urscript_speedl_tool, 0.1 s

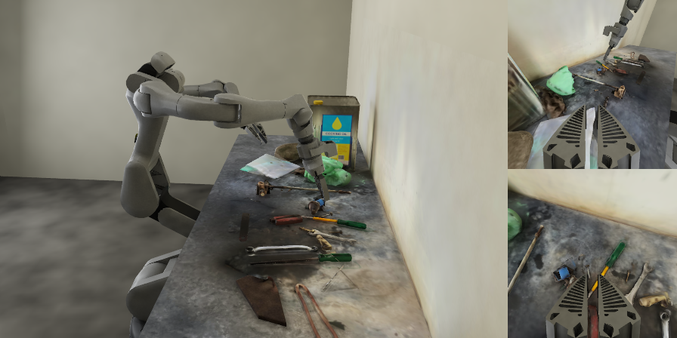R 272 713 1655, 33 94 7, 22 0 -98, 23. L 41 639 2140, 49 58 -65, -80 0 -61, 26. Camera 811, 0 34 94, 100 0 0

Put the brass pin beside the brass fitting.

speedl(in_tool([0.052, 0.246, 0.062, -0.21, 0.03, 0.61]), a=5) # right
rq_move(202) # right
speedl(in_tool([0.000, 0.000, 0.000, 0.00, 0.00, 0.00]), a=5) # left
rq_move(199) # left
